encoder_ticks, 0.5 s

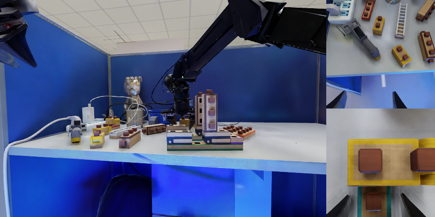R joints 25 146 128 -44 18 31, 565 -99 17, 50 -9 -86, -18 -98 0, 50. L joints -2 44 45 -40 8 8, 263 275 212, 75 -17 -64, -22 -98 0, 45. Camera -54 -23 124, 100 1 -4, 1 -100 -1
2334,3711,3505,1549,2250,2397,50,2022,2546,2565,1588,2138,2136,45

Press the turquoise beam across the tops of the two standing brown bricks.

2331,3710,3500,1554,2241,2384,47,2022,2546,2565,1588,2138,2136,46
